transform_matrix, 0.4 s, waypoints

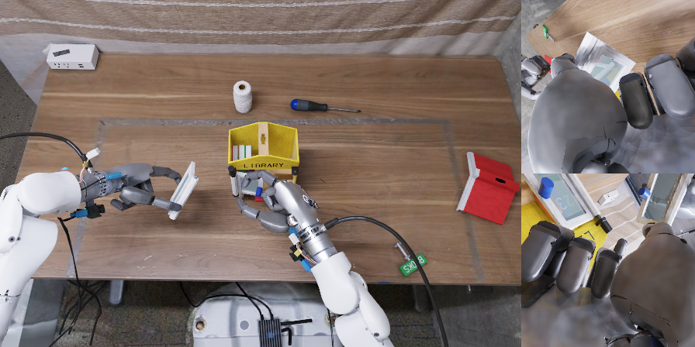R 436 60 247, 24 93 -27, -97 25 0, 29, tips -36 -146 233, -32 -180 232, -14 -149 134, 6 -152 126, 27 -156 120. L 436 210 214, -36 -69 -63, 81 11 -58, 74, tips -52 127 235, -55 213 234, -9 137 133, 10 139 129, 36 142 125. Camera 108 25 1037, 43 -1 -90, -1 -100 0
right matrix: -0.071 -0.968 0.241 0.436 -0.258 0.252 0.933 0.060 -0.964 0.004 -0.268 0.247; gripper: 0.029; thumb: -0.036 -0.146 0.233; index: -0.032 -0.180 0.232; middle: -0.014 -0.149 0.134; ring: 0.006 -0.152 0.126; little: 0.027 -0.156 0.120
left matrix: -0.471 0.806 -0.359 0.436 0.713 0.108 -0.693 0.210 -0.520 -0.582 -0.625 0.214; gripper: 0.074; thumb: -0.052 0.127 0.235; index: -0.055 0.213 0.234; middle: -0.009 0.137 0.133; ring: 0.010 0.139 0.129; little: 0.036 0.142 0.125

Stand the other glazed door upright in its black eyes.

right matrix: -0.072 -0.968 0.242 0.435 -0.256 0.252 0.933 0.061 -0.964 0.005 -0.266 0.247; gripper: 0.032; index: -0.032 -0.179 0.232
left matrix: -0.518 0.765 -0.382 0.420 0.652 0.065 -0.755 0.172 -0.553 -0.641 -0.532 0.229; gripper: 0.031; middle: -0.009 0.137 0.132
